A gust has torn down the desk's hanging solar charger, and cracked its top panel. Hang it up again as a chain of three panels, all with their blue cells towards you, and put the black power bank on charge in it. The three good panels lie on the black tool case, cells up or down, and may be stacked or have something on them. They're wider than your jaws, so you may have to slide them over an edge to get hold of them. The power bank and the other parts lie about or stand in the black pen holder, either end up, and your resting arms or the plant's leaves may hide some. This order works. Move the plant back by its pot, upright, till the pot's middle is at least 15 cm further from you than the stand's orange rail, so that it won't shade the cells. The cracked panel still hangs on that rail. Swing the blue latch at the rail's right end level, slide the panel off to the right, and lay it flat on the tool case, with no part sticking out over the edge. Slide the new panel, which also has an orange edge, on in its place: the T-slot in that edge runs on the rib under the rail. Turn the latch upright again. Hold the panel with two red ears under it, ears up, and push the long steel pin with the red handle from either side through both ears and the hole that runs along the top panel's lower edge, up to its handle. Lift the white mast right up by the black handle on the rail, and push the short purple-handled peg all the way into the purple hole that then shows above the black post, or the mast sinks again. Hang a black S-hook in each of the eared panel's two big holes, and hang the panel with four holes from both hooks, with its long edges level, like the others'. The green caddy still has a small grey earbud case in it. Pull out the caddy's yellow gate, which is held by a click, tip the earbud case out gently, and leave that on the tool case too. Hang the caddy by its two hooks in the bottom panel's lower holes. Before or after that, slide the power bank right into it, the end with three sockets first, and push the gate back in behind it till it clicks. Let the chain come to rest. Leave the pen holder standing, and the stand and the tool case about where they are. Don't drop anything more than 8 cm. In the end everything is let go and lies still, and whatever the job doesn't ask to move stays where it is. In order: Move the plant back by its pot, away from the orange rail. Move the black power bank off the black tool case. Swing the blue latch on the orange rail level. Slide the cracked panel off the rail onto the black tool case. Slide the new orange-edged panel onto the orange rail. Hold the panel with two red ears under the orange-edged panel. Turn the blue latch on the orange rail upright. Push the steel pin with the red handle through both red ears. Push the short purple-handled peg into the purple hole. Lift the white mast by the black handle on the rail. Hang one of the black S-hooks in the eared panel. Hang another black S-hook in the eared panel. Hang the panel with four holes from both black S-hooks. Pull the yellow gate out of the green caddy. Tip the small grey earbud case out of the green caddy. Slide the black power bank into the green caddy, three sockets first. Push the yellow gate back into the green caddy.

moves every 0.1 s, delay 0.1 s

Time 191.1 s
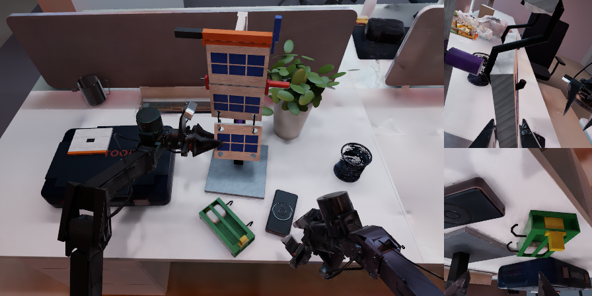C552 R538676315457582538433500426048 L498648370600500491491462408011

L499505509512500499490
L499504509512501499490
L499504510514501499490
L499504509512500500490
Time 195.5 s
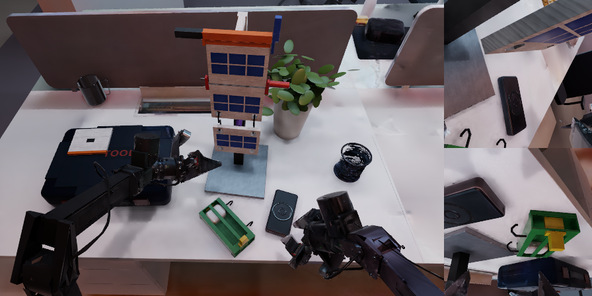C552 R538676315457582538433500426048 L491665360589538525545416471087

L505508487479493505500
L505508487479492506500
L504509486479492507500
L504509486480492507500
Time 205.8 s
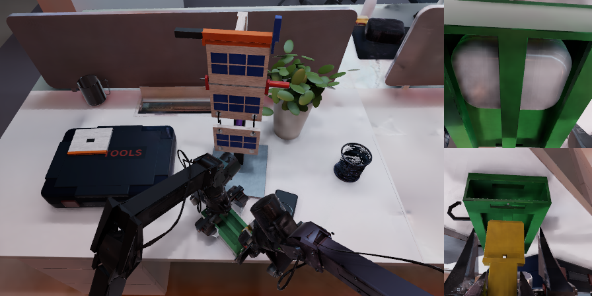C552 R511679318460582540428499430020 L499698331519596481571499570080

L496502500
L496502500
L496502500
R509499502505496494490 L496502500500499502514
R518499503509492488490 L496502500500499502509
R525500504511490483490 L497501500500499502507
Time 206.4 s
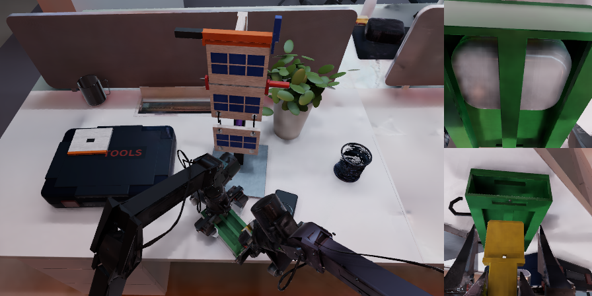C552 R512678318460582542431503428020 L498699331517597482571501570083

R528503504510490480490 L504497501
R528503504510490479490 L505497501
R529503504509490479490 L504497501
R529504504508489479490 L504498501
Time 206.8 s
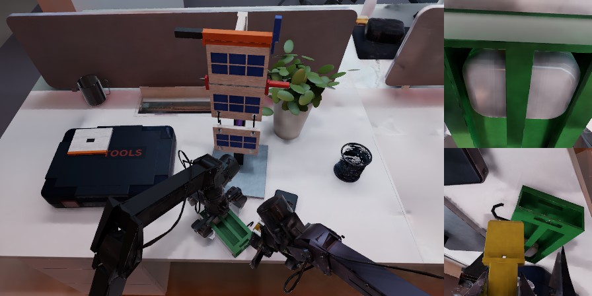C552 R520677319472583548444526421020 L497699330515597481571502570087

R529506504508489479490 L503498501
R529507504507489478490 L502499501500502499500
R529508504507490478490 L503499500499506499500
R529509504507490478490 L502499500499508499500
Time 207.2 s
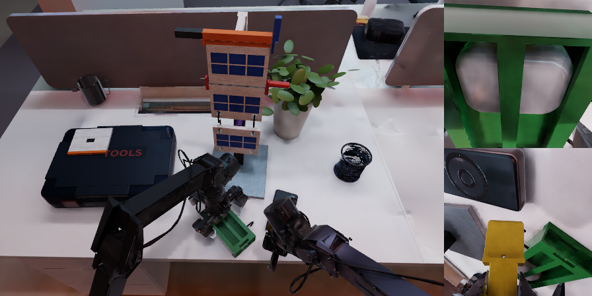C552 R529678321485584552464544418020 L498698331516597481572502570087

R528510504506490478490 L501499499499509500500
R527509506506489478490 L501499499500506500500
R528509506505490478490 L500500498500503500500
R528509506504490477490
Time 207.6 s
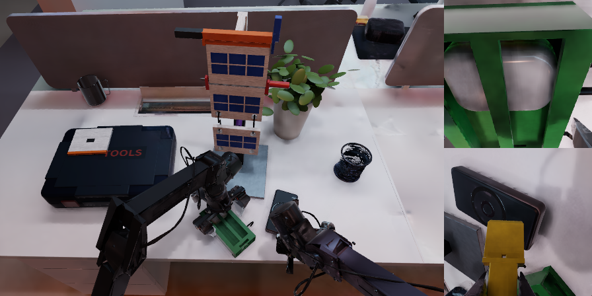C552 R538682321498583556488555418020 L498698331515597479576502565087

R528509506503490477490
R528509505502490477490
R529510505501491476490
R528510505500491476490
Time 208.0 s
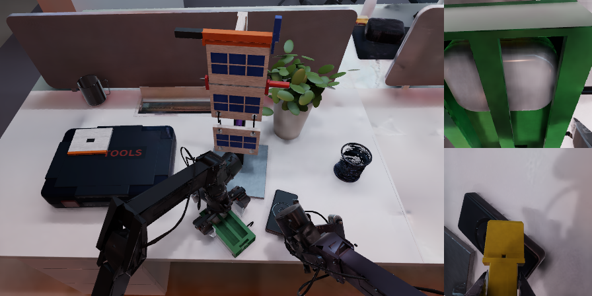C552 R546685323511580559513557419020 L498698331515597479577502564087

R528510505500492476490
R528510504499492475490
R529510504498492475490
R529509504497492475490
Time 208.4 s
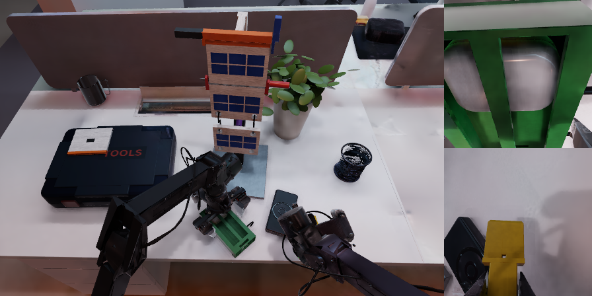C552 R555688324525576559537549421020 L498698331515597479577502564087

R529509504496493475490
R529509504495493476490
R529509503495494476490
R529508503494494476490
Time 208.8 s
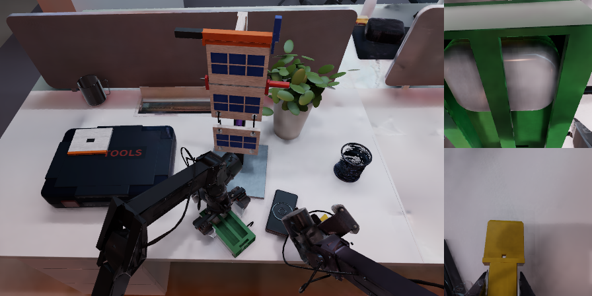C552 R564692325539572558556532423020 L498698331515597479577502564087

R528508503493495475490
R529507503492495475490
R527507502492496477490
R520504501494498484490
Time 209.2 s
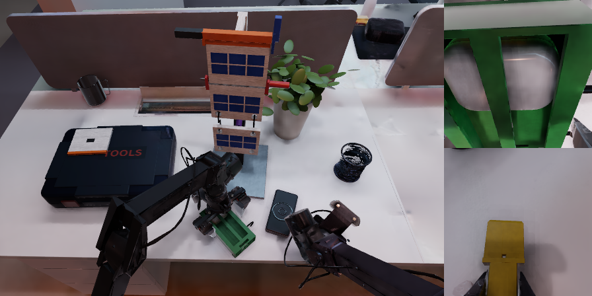C552 R572695327552565555567508427020 L498698331515597479577502564087

R513506500496499489490
R511508499498500492490
R510509498498500493490
R509508499499501493490
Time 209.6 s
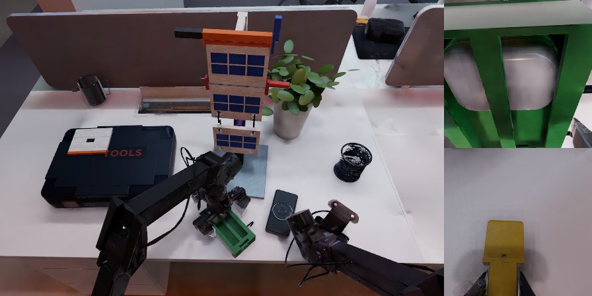C552 R575698327557562554570497429020 L498698331515597479577502564087

R509507499499501494490
R509507498499501494490
R509506498499501494490
R508506498498501494490
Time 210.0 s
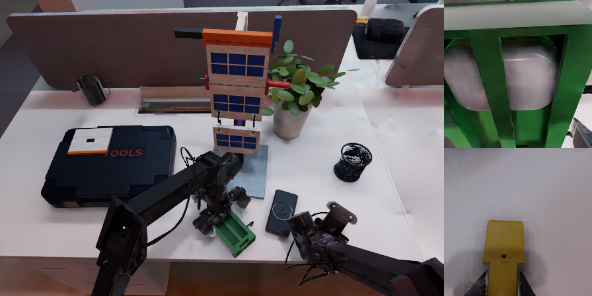C552 R576701327559561553570494429020 L498698331515597479577502564087

R508503498499501495490
R507501498499501496490
R506501497499501497490
R505501497499501497490
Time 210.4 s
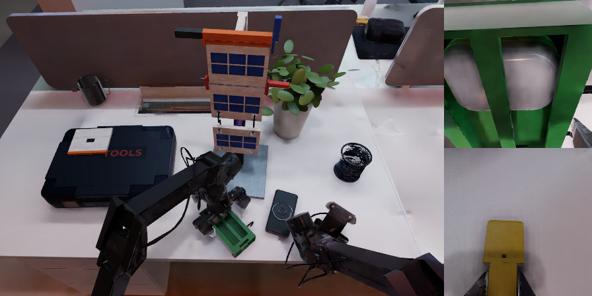C552 R577702328560560553570492429020 L498698331515597479577502564087

R505501497499501497490
R505501497499501497490
R505501497
R503501498
R502501498
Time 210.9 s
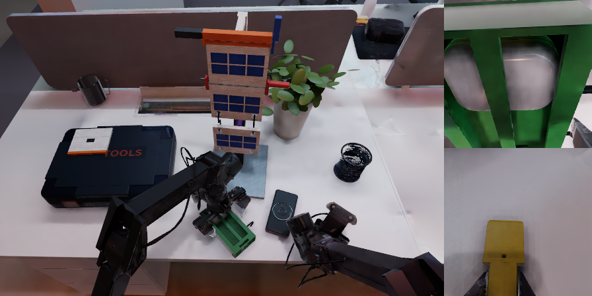C552 R578702327561559553570491429020 L498698331515597479577502564087

hold
hold
R500501499499500500527 L500500500500500500460
R500501499499500500527 L500500501500500500460
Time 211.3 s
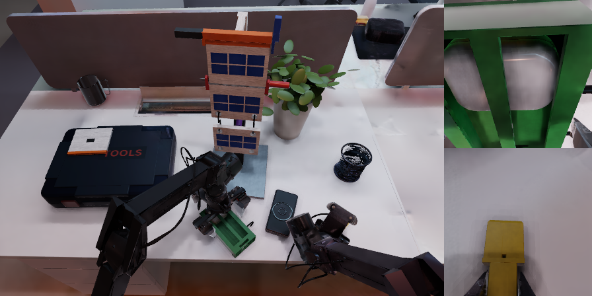C552 R578702327562559552569490429022 L498698331515597479577502564083

R499501500499500501521 L500500501500500500460
R496502501 L500500501500500500460
R496503501 L500499501500500500460
R497502500 L500500500
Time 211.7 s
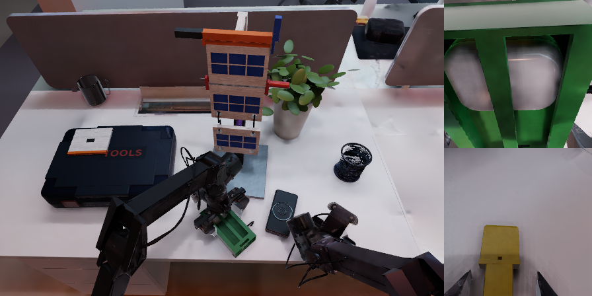C552 R579701327563558551569489428045 L498698331515597479577502564078

R497502500
R498502500
R498502500
R498502500
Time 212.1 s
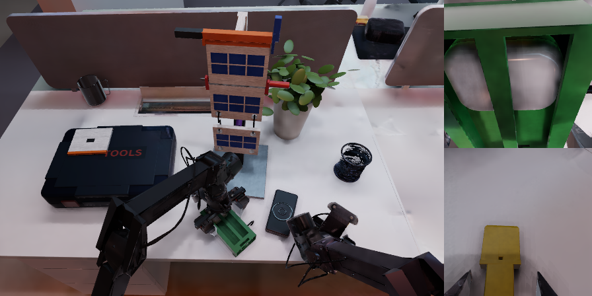C552 R579701327563558551569489428045 L498698331515597479577502563078

R498502500
R499502500
R499502500
R498502500
R498502500
R498498499500499501540 L496486498
R497494498500500501540 L492471496
R497492497500500500526 L489460496
R499492497500500498507 L493469498
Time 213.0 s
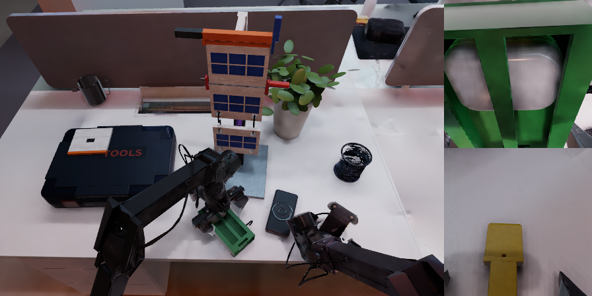C552 R578701327561560552570491429082 L497693330514597478577503563078

R501489498 L487474500501499499490
R501485499502501497500 L482472502501497499490
R501482500503502497500 L481468502502497499490
R502482500504502497500 L475474507504495499490
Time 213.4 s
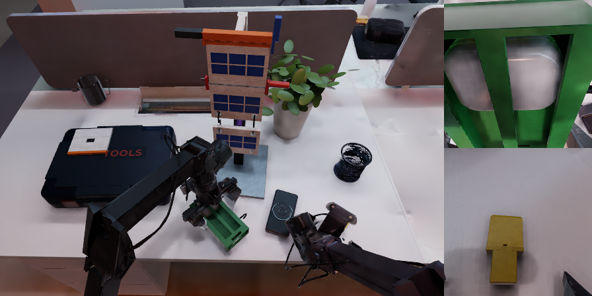C552 R576699325559562551571489430085 L490681330516597480575501566078

R503484500504502497500 L469482511505492499490
R503484500504502497500 L466486514505491499490
R504486501504503496500 L477491512505494499490
R504487502504503496500 L479491511505494499490
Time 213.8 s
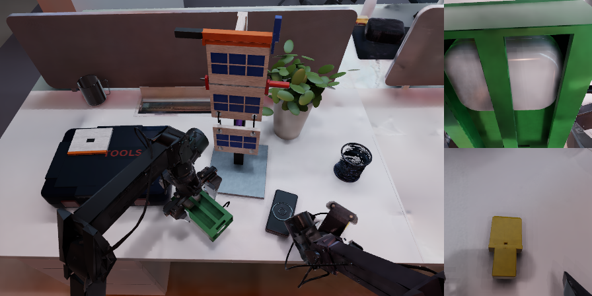C552 R575697324559563551571490430085 L480676334519597485569498572078

R505488502504502496500 L475489512505493499490
R505487502504502496500 L467486516506491499490
R505488502504502496500 L476490513505493500490
R505489502504502496500 L477491512505494500490
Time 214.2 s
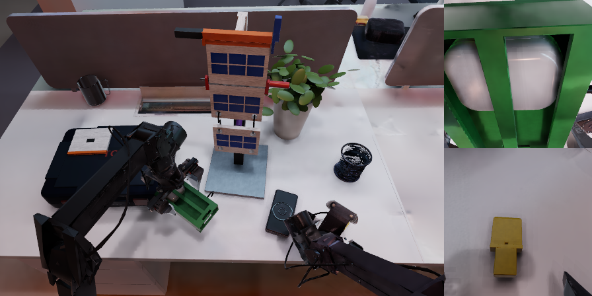C552 R575696324559563551571490430085 L470672338521597491561494579078

R505489503504502496500 L474490513506493500490
R505490503504502496500 L465487517507490500490
R505490503504502496500 L476490513506493500490
R505490503504502496500 L477492512505494501490
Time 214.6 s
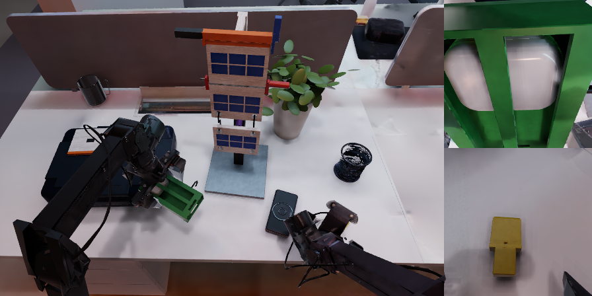C552 R575696324559563551571490430085 L460669342521598498553490584078

R504491502504502496500 L473492513505493501490
R503494502502501498500 L464490517506490502490
R502497501 L474491514506493502490
L476493513505494502490
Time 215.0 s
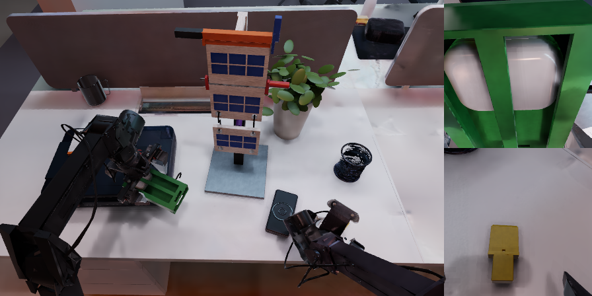C552 R576694325562559552570490429085 L449668346520598503544488589078

L472493515505493502490
L463493518506490503490
L473496513504493503490
R495499501499499501500 L475497514503494503490
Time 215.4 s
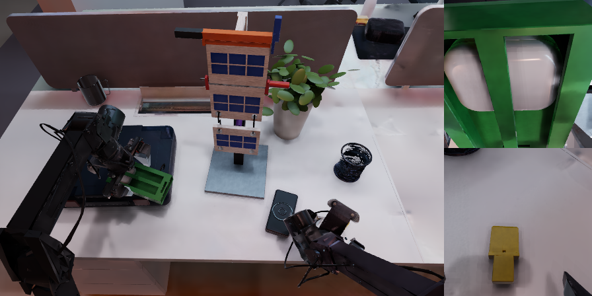C552 R576693325562559552570490429085 L439666351517598509535485592078

R490498502498497502500 L471497516504493503490
R487498503497495503500 L462498517504491504490
R489502501496496503500 L472498513503494504490
R488502501496496503500 L474497513503495504490
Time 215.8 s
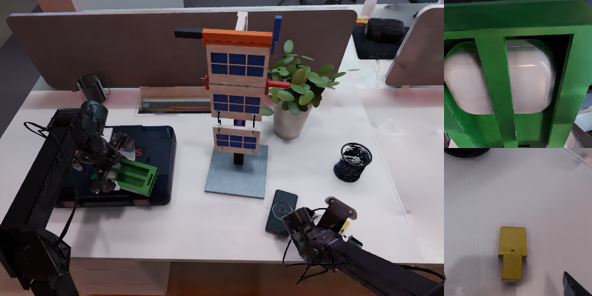C552 R574692326560560553571490431085 L428665355513598513527484595078

R486501501495495504500 L470496515504494504490
R484502501495494504500 L462497516504492505490
R488503500496495503500 L471498512503494504490
R488503500495496503500 L473498512502495504490
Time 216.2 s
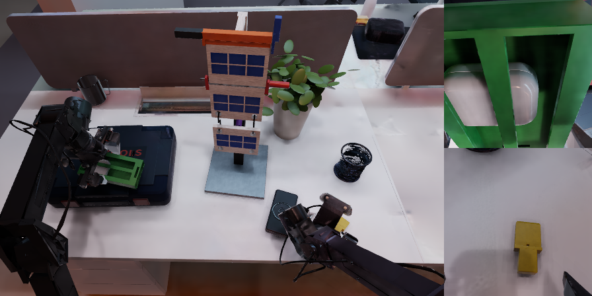C552 R570691327555564554575491434085 L417665360508598517519482596078

R486501501495495504500 L470496514503494504490
R484502501495494504500 L462497515503492505490
R488503499495495503500 L471497510502494504490
R484502501495495504500 L486499507501497510490
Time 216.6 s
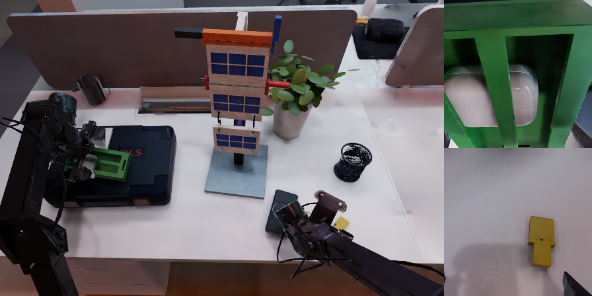C552 R566690328550567554578491438085 L407664365503598520512480597078

R479501502494493505500 L496499505501498516490
R475500503493492506500 L501498506502499518490
R475501502492491506500 L501493506504498519490
R475501502492491506500 L500490505504498517490
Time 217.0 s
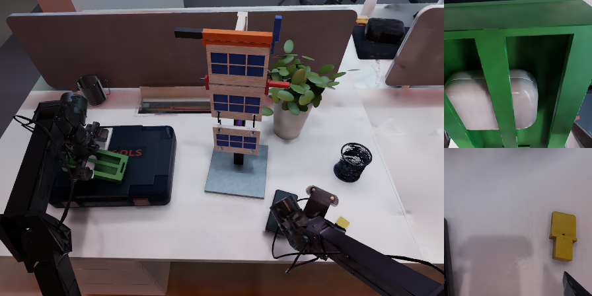C552 R559689331543572555583493444085 L406666365487598518515484597078

R475501502492491506500 L500489504504498515490
R474500502492492506500 L497491504503498509490
R474500501492492506500 L495492504503498505490
R473501501492491506500 L499491503503498510490
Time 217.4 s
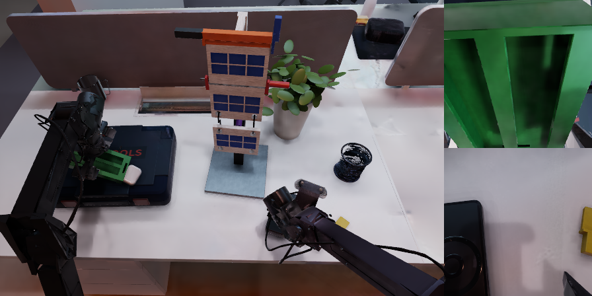C552 R550687333531579553588496453085 L408663366475595520518484597078

R473501501492491506500 L503490502502498517490
R473500501492491506500 L503490503503499515490
R474499501492492506500 L499492503503499509490
R482501499494494504500 L493493502503497505490
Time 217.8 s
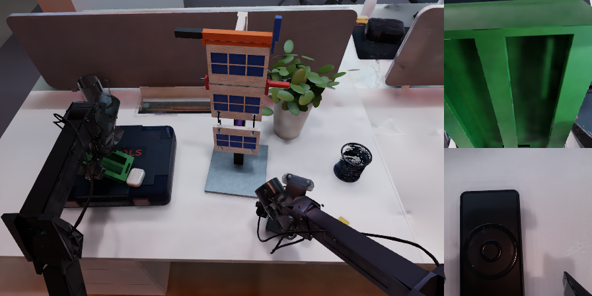C552 R542686336522584550592499461085 L411662366463591521521486597078

R491504497496496502500 L493493502503498504490
R496504496497498501500 L495494502503498503490
R496503497498499501500 L495494503503498503490
R496503497 L496495502502499502490
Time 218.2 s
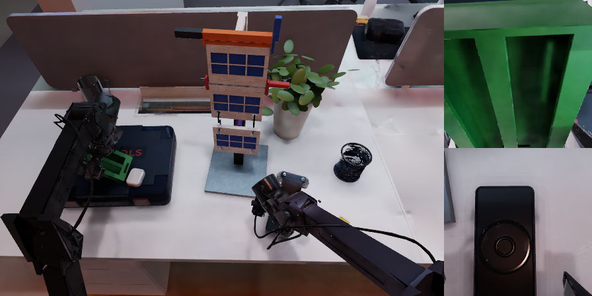C552 R540686336519585549593499464085 L410662366460589521519485597078

R496503497 L493494502
R497502498 L489492501
R498501499 L487493500
L489496498
